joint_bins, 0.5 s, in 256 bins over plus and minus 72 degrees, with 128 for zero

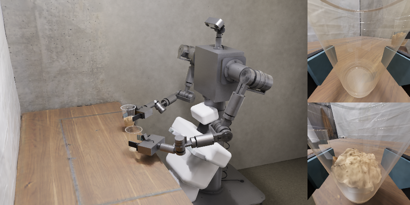R joints 107 -95 59 65 -32 4 -141, 532 -147 101, 84 55 -7, 54 -84 -4, 75. L joints -109 -95 99 -63 -94 40 99, 581 142 80, 64 -76 -3, -76 -64 1, 76. Camera 1027 1679 890, -32 -88 -34, -94 34 0

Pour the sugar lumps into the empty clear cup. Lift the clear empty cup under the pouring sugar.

148 155 85 182 165 79 165 226 129 121 127 119 126 130 135 229
